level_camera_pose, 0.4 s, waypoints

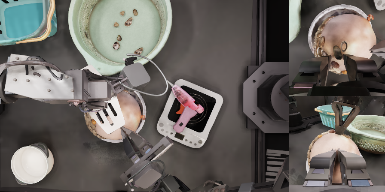R -96 553 -105, -67 22 71, 73 0 68, 2. L -142 541 -41, -6 98 -19, 53 -13 -84, 20. Camera 689, -8 100 -3, 100 8 0
R476638224433522571573500568002 L464635240494598481553487416020

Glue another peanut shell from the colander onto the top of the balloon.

R476638224434522572573499568002 L465629258495599486550490414020
